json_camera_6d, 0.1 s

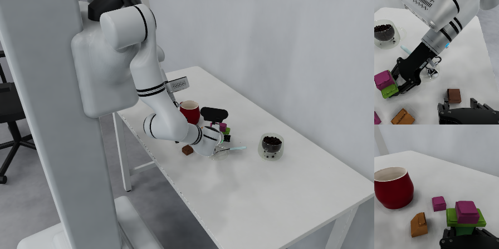R 138 50 1295, 23 2 97, 96 14 -23, 31. L -20 48 1229, 36 93 8, -79 35 -51, 49. Camera 780, 0 -83 -56
{"right": {"position": [0.138, 0.050, 1.295], "rotation": [0.143, -0.990, -0.015, 0.962, 0.142, -0.233], "gripper": 0.031}, "left": {"position": [-0.020, 0.048, 1.229], "rotation": [0.500, -0.115, -0.858, -0.790, 0.347, -0.506], "gripper": 0.049}}

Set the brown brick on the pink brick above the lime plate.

{"right": {"position": [0.138, 0.050, 1.295], "rotation": [0.142, -0.990, -0.015, 0.962, 0.142, -0.234], "gripper": 0.019}, "left": {"position": [-0.017, 0.055, 1.228], "rotation": [0.504, -0.117, -0.856, -0.787, 0.346, -0.511], "gripper": 0.050}}
